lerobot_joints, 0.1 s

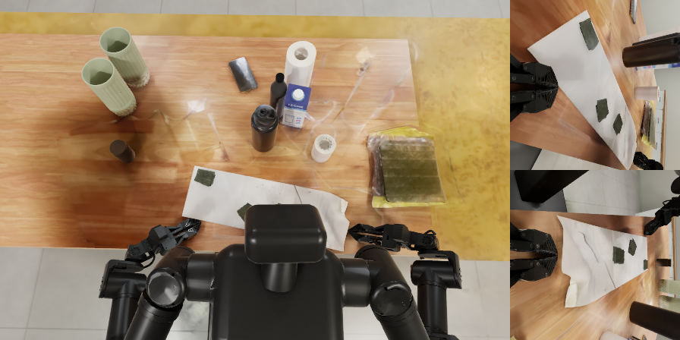R joints 48 -27 -30 -108 -7 -19 80, 163 -291 12, 21 79 -58, 97 -25 1, 0. L joints 62 23 28 -120 10 -12 -54, 179 259 11, 50 -68 -53, -81 -59 -1, 0. Camera 6 41 1210, 30 1 -95, 2 -100 -1
{"right_j1.pos": 47.7, "right_j2.pos": -27.0, "right_j3.pos": -30.3, "right_j4.pos": -108.3, "right_j5.pos": -6.6, "right_j6.pos": -18.9, "right_j7.pos": 80.5, "right_grip.pos": 0, "left_j1.pos": 62.2, "left_j2.pos": 22.9, "left_j3.pos": 27.5, "left_j4.pos": -120.1, "left_j5.pos": 9.6, "left_j6.pos": -11.7, "left_j7.pos": -54.2, "left_grip.pos": 0}

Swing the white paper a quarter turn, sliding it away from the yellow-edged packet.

{"right_j1.pos": 48.0, "right_j2.pos": -27.1, "right_j3.pos": -29.7, "right_j4.pos": -108.8, "right_j5.pos": -6.1, "right_j6.pos": -18.9, "right_j7.pos": 80.6, "right_grip.pos": 0, "left_j1.pos": 61.5, "left_j2.pos": 23.3, "left_j3.pos": 27.9, "left_j4.pos": -119.3, "left_j5.pos": 10.2, "left_j6.pos": -10.8, "left_j7.pos": -54.2, "left_grip.pos": 0}
